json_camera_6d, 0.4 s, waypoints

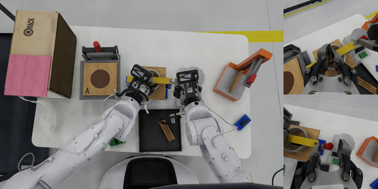R 160 -56 827, -14 -70 70, 99 -16 3, 50. L 32 -74 820, 46 -70 55, 86 50 -9, 0. Camera 983, 0 -17 -99
{"right": {"position": [0.160, -0.056, 0.827], "rotation": [-0.092, -0.691, -0.717, 0.986, -0.162, 0.029], "gripper": 0.050}, "left": {"position": [0.032, -0.074, 0.820], "rotation": [0.213, -0.509, -0.834, 0.861, 0.501, -0.087], "gripper": 0.000}}

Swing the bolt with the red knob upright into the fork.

{"right": {"position": [0.133, -0.058, 0.827], "rotation": [-0.093, -0.690, -0.718, 0.986, -0.163, 0.030], "gripper": 0.050}, "left": {"position": [0.033, -0.071, 0.825], "rotation": [0.217, -0.513, -0.831, 0.859, 0.504, -0.087], "gripper": 0.000}}
